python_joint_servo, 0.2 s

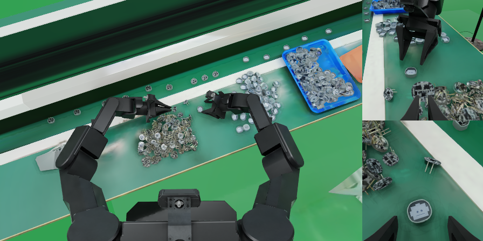R joints -46 24 45 -48 -26 60 18, 535 -114 35, 20 73 -65, 97 -26 0, 49. L joints 47 -24 -52 54 29 -64 7, 498 44 109, 7 -96 -27, -100 -7 1, 8. Camera 27 -2 1226, 35 0 -94, -2 -100 0
right.servo_j([-0.803, 0.412, 0.793, -0.844, -0.462, 1.046, 0.319])
right.gripper.move(0.049)
left.servo_j([0.819, -0.421, -0.903, 0.938, 0.500, -1.111, 0.128])
left.gripper.move(0.008)

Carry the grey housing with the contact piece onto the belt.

right.servo_j([-0.806, 0.386, 0.807, -0.815, -0.420, 1.042, 0.268])
right.gripper.move(0.050)
left.gripper.move(0.003)
